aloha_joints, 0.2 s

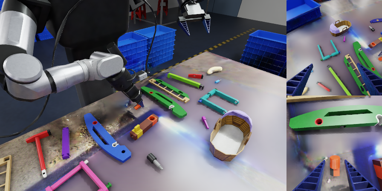R joints -62 -36 82 -121 -43 58 -74, 219 75 22, 6 53 -85, 100 -6 3, 47. L joints 65 51 70 -129 126 53 137, 246 419 293, 75 -31 -58, -39 -92 -1, 103. Camera 720 -321 550, -61 51 -60, 64 77 0
[1.135, 0.889, 1.214, -2.250, 2.195, 0.920, 2.387, 1.00, -1.078, -0.630, 1.426, -2.109, -0.752, 1.014, -1.298, 0.46]

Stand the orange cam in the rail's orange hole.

[1.135, 0.889, 1.214, -2.250, 2.195, 0.920, 2.387, 1.00, -1.071, -0.611, 1.435, -2.079, -0.743, 1.003, -1.304, 0.42]
